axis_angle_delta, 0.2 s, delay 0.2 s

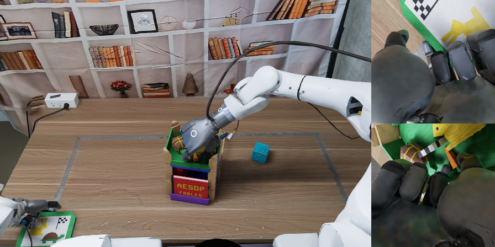R 479 0 195, 35 1 -94, 1 -100 0, 20, tips -58 -149 230, -56 -177 229, -28 -136 138, -7 -141 132, 7 -152 120. L 412 483 27, 20 -69 -70, 16 72 -67, 31, tips -65 147 221, -65 187 220, -32 148 126, -15 158 120, 5 162 111. Camera -182 47 963, 73 -2 -68, -4 -100 -1

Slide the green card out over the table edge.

right position: 0.0 0.0 0.8; gripper: 2.2; thumb: 0.0 0.0 0.0; index: 0.0 0.0 0.0; middle: 0.0 0.0 0.0
left position: 0.0 0.0 0.5; rotation: 0.13 0.94 0.32 0.2; gripper: 3.3; thumb: 0.0 0.0 0.0; index: 0.0 -0.1 0.0; middle: 0.0 0.0 0.0; ring: 0.0 0.0 0.0
